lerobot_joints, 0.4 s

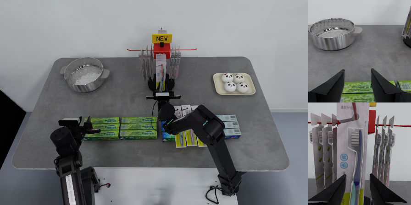R joints 46 127 62 82 43 -13, 460 -15 180, 98 1 19, 1 -100 2, 30. L joints 22 21 28 -27 21 7, 236 329 208, 94 0 -35, 1 -100 0, 33. Camera -153 3 918, 56 3 -83, 2 -100 -2
{"right_j1.pos": 45.7, "right_j2.pos": 126.6, "right_j3.pos": 62.2, "right_j4.pos": 81.9, "right_j5.pos": 43.0, "right_j6.pos": -13.0, "right_grip.pos": 32, "left_j1.pos": 22.4, "left_j2.pos": 20.7, "left_j3.pos": 27.9, "left_j4.pos": -26.8, "left_j5.pos": 20.8, "left_j6.pos": 7.1, "left_grip.pos": 36}

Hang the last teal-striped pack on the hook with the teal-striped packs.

{"right_j1.pos": 49.0, "right_j2.pos": 109.9, "right_j3.pos": 52.6, "right_j4.pos": 56.6, "right_j5.pos": 46.8, "right_j6.pos": 0.3, "right_grip.pos": 33, "left_j1.pos": 22.4, "left_j2.pos": 20.7, "left_j3.pos": 27.9, "left_j4.pos": -26.8, "left_j5.pos": 20.8, "left_j6.pos": 7.1, "left_grip.pos": 37}
